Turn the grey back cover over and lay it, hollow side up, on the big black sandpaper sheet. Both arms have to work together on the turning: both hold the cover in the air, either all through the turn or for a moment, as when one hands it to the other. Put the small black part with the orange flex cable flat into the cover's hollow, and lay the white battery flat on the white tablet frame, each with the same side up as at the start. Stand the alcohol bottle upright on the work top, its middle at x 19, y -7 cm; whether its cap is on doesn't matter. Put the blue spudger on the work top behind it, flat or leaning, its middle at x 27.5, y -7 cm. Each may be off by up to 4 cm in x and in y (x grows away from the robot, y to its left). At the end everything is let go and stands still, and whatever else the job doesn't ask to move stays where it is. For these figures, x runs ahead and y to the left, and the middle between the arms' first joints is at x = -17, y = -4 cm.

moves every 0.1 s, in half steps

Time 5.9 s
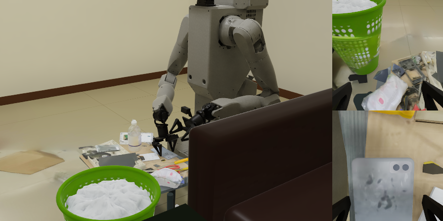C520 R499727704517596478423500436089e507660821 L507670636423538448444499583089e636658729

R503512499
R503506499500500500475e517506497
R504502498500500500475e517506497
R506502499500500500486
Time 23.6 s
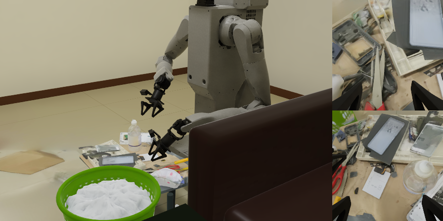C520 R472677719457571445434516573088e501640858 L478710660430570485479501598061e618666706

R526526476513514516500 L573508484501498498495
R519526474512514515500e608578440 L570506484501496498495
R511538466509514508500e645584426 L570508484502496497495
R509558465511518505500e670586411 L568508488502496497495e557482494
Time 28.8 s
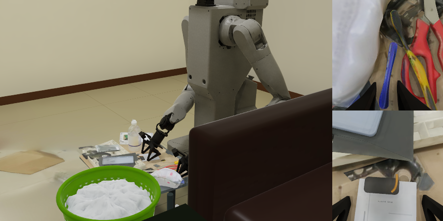C520 R469727694444580478463500593088e547667802 L510728644440579492486500599026e640657689

hold
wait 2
R502502501 L500502500
R502504501
R500502500500502500477 L500502500501502498495
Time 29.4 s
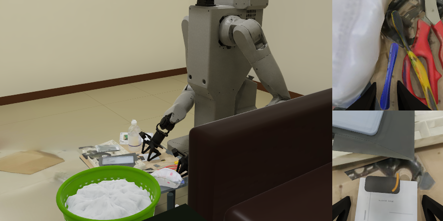C520 R469727694444580477463500593088e547667802 L510728644439579492486500599026e640658689

R500500500500502500477 L502502501501502498495
R499502502500500500487 L502502501501500498495
R499502502500500500492 L501502503500500500495
R499502502500500500492 L499502504500500500495
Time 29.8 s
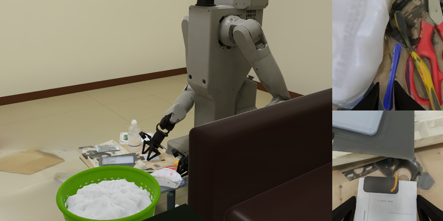C520 R469727694444580478463500593074e547667802 L510728643440579491486501599018e640658688

R500500500500500500492 L501500503500500500495
L499500504502502501495
L499500504502502501495
L499500504500500500495
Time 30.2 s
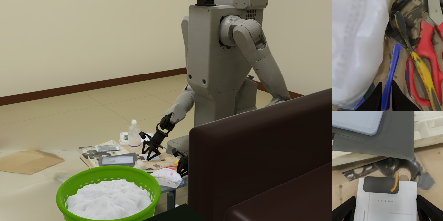C520 R469727694444580478463500593074e547667802 L510728643440579491486501599012e640658688

L501500503500500500495
L501500503501500498495
L502500501501500498495
L500500500500500500495
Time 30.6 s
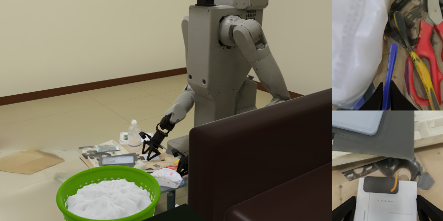C520 R469727694444580478463500593074e547667802 L510728643440579491486501599009e640658688

L500502500500500500495
L500500500500500500509
hold
hold
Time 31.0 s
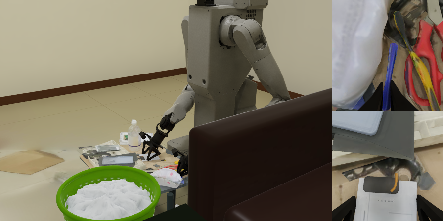C520 R469727694444580478463500593074e547667802 L510728643440579491486501599009e640658688

hold
R504490505500492500490 L504482501499500502500
R509478511500484500490 L508460498499500504500
R518472538500474500490e517492562 L502440504498500511500
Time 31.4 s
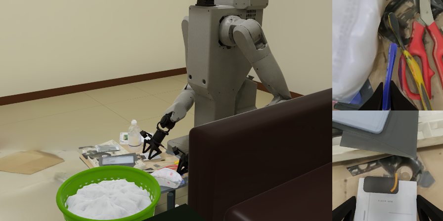C520 R470726694446580474458501591074e546667805 L511726645439579492487500599009e642657689

R519472561500470500490e517486586 L492430504497500515500
R522484560502480501490 L489442505497500512500
R524488562503478502490 L478468526498502506500
R526482563502472501490 L465484542
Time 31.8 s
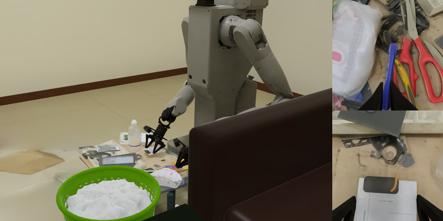C520 R476722706452580464441502581074e547664823 L509716648435575492488500599009e644656691

R519474551500474500490 L465488542499502504500
R513480564502476501490 L457484543499502504500
R521480567502472501490 L456488541498502503500
R522480558502476501490 L460488531
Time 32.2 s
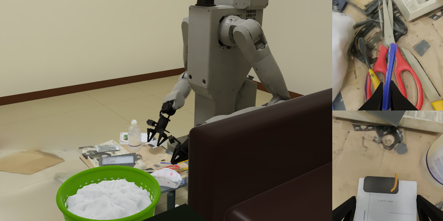C520 R479717716459580455427501569074e540658840 L503716659434575494490499600009e641658695

R518482563503474502490e441452593 L456488541499502504500
R517480564501470503490e427440598 L455492547
R516480552500474500490e434446581 L461492537498502503500
R496482557501472503490e421440579 L459490540e474510507
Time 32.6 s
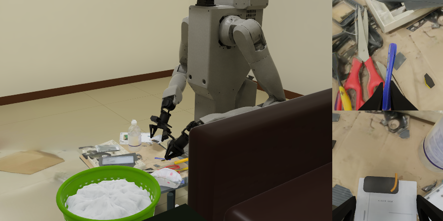C520 R484715725468580449417502556074e529649855 L496716670433574496492499600009e636661698

R482486555501468503490 L457492543497502501500
R482488541501474503490 L464492529
R465488534502474504490e421448539 L459490533499502504500
R452488528499470504490 L455492542
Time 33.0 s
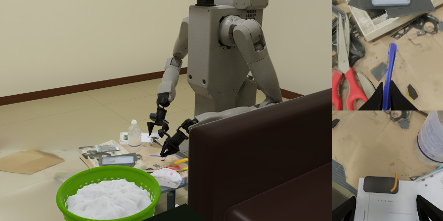C520 R482714733480580444408503538074e516639865 L490716678434575496494500600009e632662700

R453490519499476504490 L461494537499502502500
R442496526501478506490 L457490543
R442498526501472503490 L455492542497502501500
R455494518501478503490 L464494529
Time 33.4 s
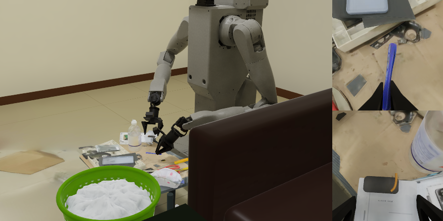C520 R475713738491580441402503520074e503631869 L483717688434575498497500600009e626664704

R445494521503482507490 L467508528500502500500
R453494517499480504490 L474524517499500494500
R460494514499480502490 L478528507497498493500
R462496513501486503490 L478514507498498496500
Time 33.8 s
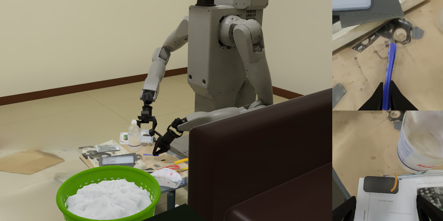C520 R467713741497580440400502507074e495626869 L480723693438578499497500600009e621665706

R470504509501492503490 L482510505
R484510502499494502490 L487510498
R493514500 L493510493
R494512498499496502490 L494508491498498499500
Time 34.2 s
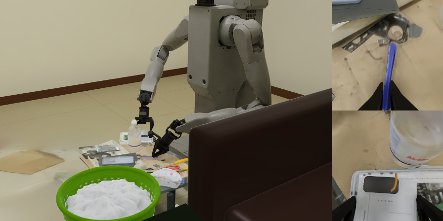C520 R464716743499580440400501503074e493624869 L479726694439579499498499600009e619666707

R493508496 L491502492
R493506496 L489500491
R496508495 L491500492
R499508494 L494500491
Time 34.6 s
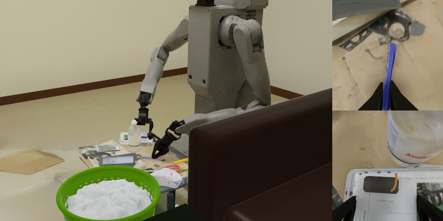C520 R463718743499580440400500503074e493625868 L479728694440580499497499600009e618666707

R499504494498500499516 L491496492498500503516
R499498494498500499516 L493496493498500503516
R497496493500500500513 L494494491499498502511
R498496496 L495494489
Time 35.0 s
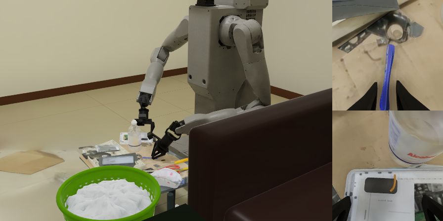C520 R464718743499580440400501502088e493626868 L478728695439579500498499600024e618666707

R496496495 L494494491
R498498496 L494494494
R499498497 L496496495
L498498496
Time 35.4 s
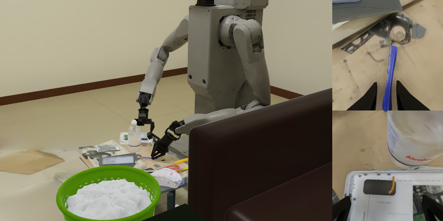C520 R463718742499580440400501502088e493626868 L478727694439579499497499600024e618666707

hold
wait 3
R498472499490500501500 L504470501499500509500
R499446497480500501500 L508442498499500516500
R497450501476504503500 L520432484498496518500
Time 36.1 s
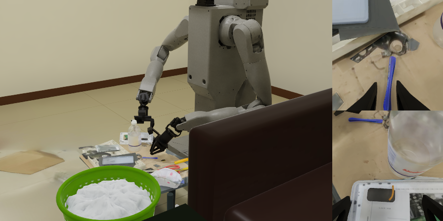C520 R463711740498573432400500503088e493624870 L477718693432573498496500600024e621665708

R495478511479508503500 L536446471498490513500
R498492511479510503500 L540450462498488511500
R506500506487506501500 L528470483500494507500
R502500508487508501500 L527468482500492507500
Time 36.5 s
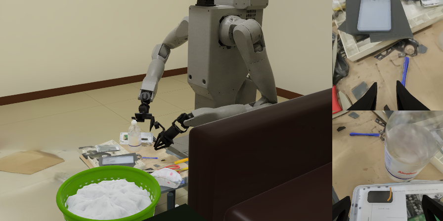C520 R463708741494564423400499507088e495621874 L482709686427568491489501599024e629663710

R492492502482510502500 L532462471500486507500
R486488500478512504500 L536452457499484509500
R499500504487508501500 L527472477501490506500
R504502505486508500500 L526470479501490506500
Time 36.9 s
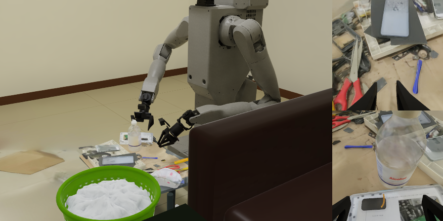C520 R460705741487553416401498514088e498621875 L488701678425564483480502598024e634661713

R496494502480510501500 L530460469500488507500
R492494504479512503500 L533452462499486509500
R497500505486508503500 L524468475500490507500
R499500502487506501500 L520476484501492506500
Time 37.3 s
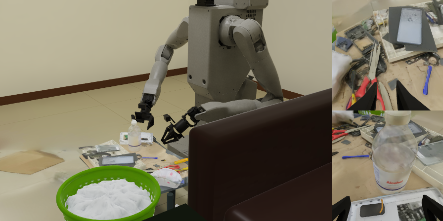C520 R460704741482542411402499519088e501623875 L492693671424560476471502596024e638660715

R497496501487506501500 L519478486501492506500
R494496501489506502500 L518476483501492506500
R495500504492506502500 L514482486502494504500
R495500504494506501500 L510486492502496504500
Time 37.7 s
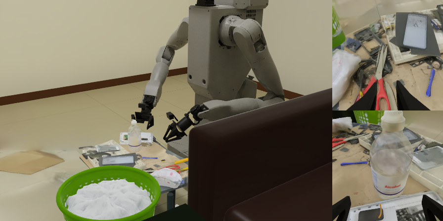C520 R459703740478536409403499523088e503624875 L495689667423558472467501594024e640659718

R498500503494504501500 L509488494
R499498502494502501500 L509490494502496501500
R498500503496504499500 L509492494
R498500503496504499500 L508490496501496503500
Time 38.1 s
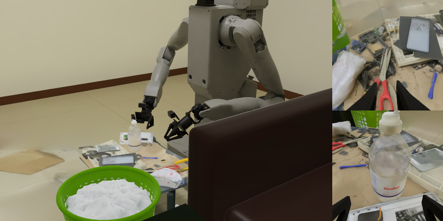C520 R459703740477532408403499524088e505625875 L496687665423556470464501593024e640658719

R496500502 L509492497
R498502503497502501500 L507496500
Re512506501
Re512506501
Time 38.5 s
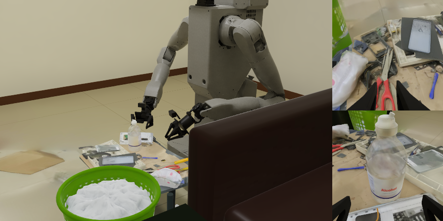C520 R457702740475530408403499526088e506626875 L497686664423556469463501593024e641658719

R502504501
R504502501
hold
hold
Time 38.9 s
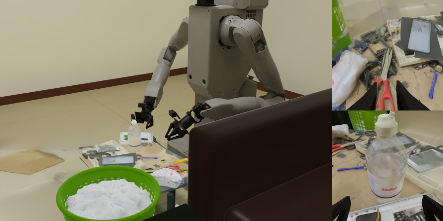C520 R458702741475531408404500526088e506626875 L497686665423556469463501593024e641658719

hold
hold
hold
R494506479
R491512460
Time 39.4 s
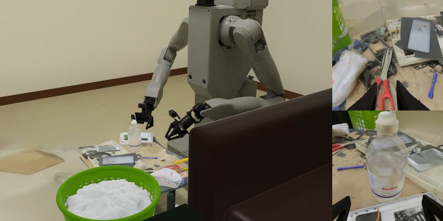C520 R458704739475531408403500526088e507628873 L497686665423556469463500593024e641658719

R483514438
R479508433
R479508441
R487504465
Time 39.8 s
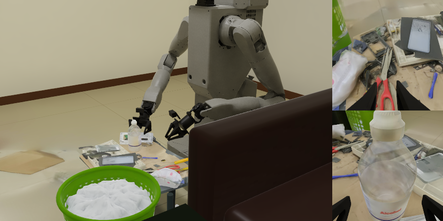C520 R455706729475530408404500526088e507636866 L497686665423556469463500593024e641658719

R492504473
R492506473
R493510474
R492502473
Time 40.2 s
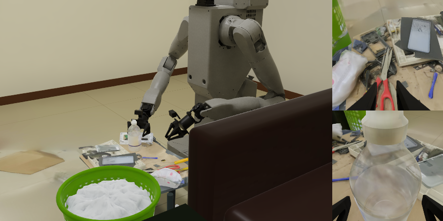C520 R454708725475531408404500527088e507639862 L497686665423556469463500593024e641658719

R494500477
R495504482
R494504484
R496502485
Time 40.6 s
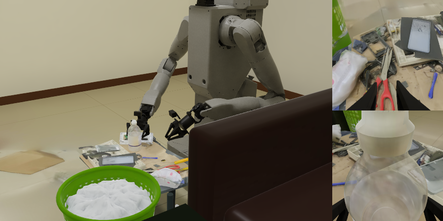C520 R453709721475530408404500527088e507642859 L497686665423556469463500593024e641658719

R497502483
R498502489500500500477
R499500494500500500477
R499500497500500500487
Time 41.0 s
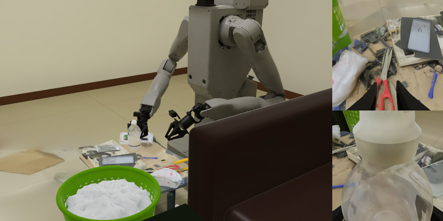C520 R452709720475530408404500527072e507643858 L497686665423556469463500593024e641658719

R498500499500500500494
R498500499500500500494
R498500499500500500494
R500500500500500500504
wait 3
R505476496
R513452492
R541456482500494500500
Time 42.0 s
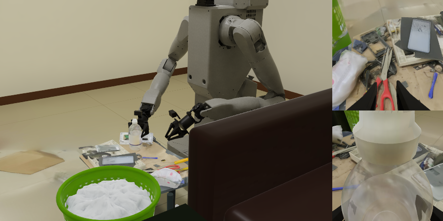C520 R454707718475532409403500526072e507642858 L497686665423556469463500593025e641658719

R559468477497490501500
R560486478497492501500
R569492476497492501500
R571492473497490501500
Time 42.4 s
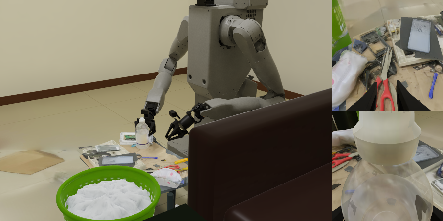C520 R466704714481532407402499519072e508642859 L497686665423556469463500593025e641658719

R567490472498490499500
R565492471498492499500e527516492
R568492471497492501500e528518490
R568492471496492499500
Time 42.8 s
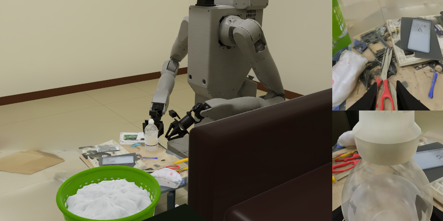C520 R479704709487532406401499513072e512644858 L497686665423556469463500593025e641658719

R560496475497492498500
R545500479498494499500
R533500483497494501500
R528498487
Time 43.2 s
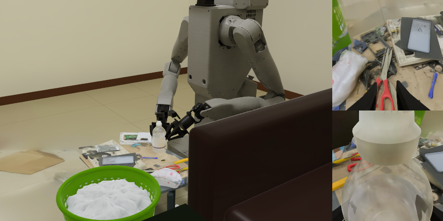C520 R489706707492533406400500509072e515646856 L497686665423556469463500593025e641658719

R516496491
R507500493
R502506494
R501508496
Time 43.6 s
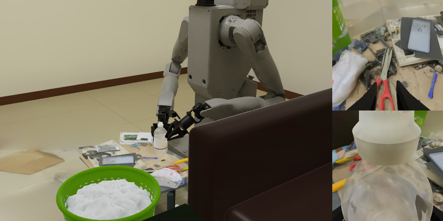C520 R490707706492532406400500509072e516647855 L497686665423556469463500593025e641658719

R501506496
R499506497
R499506494
R501504496
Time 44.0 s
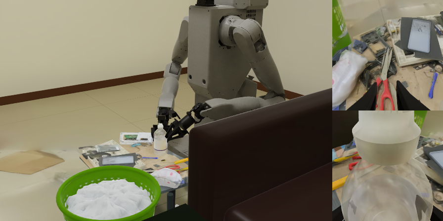C520 R490709706492531405400500509072e516648855 L497686665423556469463500593025e641658719

R501502496
hold
hold
hold
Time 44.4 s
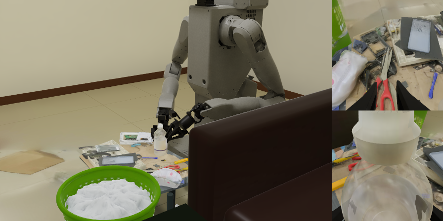C520 R490709705492530405400500509072e516648854 L497686665423556469463500593025e641658719

R501498498500498500518
R503500499500498500518
R500500500500500500513
hold
